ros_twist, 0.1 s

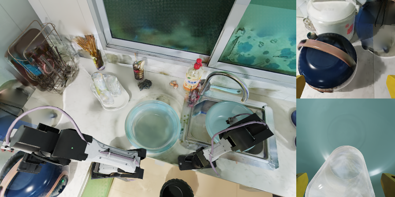R 149 -470 -33, 33 4 -94, 7 -100 -2, 83. L 41 420 395, 17 79 -60, 98 -21 0, 94. Camera -120 31 972, 49 -3 -87, -8 -100 -1

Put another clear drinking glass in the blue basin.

right_twist: {linear: {x: 0.009, y: -0.009, z: 0.041}, angular: {x: -0.02, y: 0.00, z: 0.00}}
right_gripper: {position: 0.084}
left_twist: {linear: {x: 0.000, y: 0.000, z: 0.000}, angular: {x: 0.00, y: 0.00, z: 0.00}}
left_gripper: {position: 0.094}
